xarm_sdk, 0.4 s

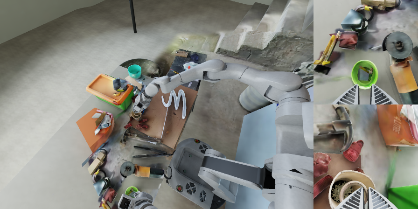R 712 -32 120, 40 25 -88, 91 -2 41, 5. L 405 418 220, 34 4 -94, 11 -99 0, 18. Camera 338 315 1007, 25 -46 -85, -88 -47 0
right.set_servo_cartesian([712.1, -31.8, 119.7, 154.9, -13.6, 94.9])
right.set_gripper_position(38)
left.set_servo_cartesian([404.5, 418.5, 219.8, 179.8, -19.9, 6.4])
left.set_gripper_position(124)

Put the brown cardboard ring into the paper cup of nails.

right.set_servo_cartesian([710.7, -29.8, 97.2, 155.0, -13.8, 95.0])
right.set_gripper_position(3)
left.set_servo_cartesian([404.4, 418.5, 219.8, 179.8, -19.9, 6.5])
left.set_gripper_position(131)
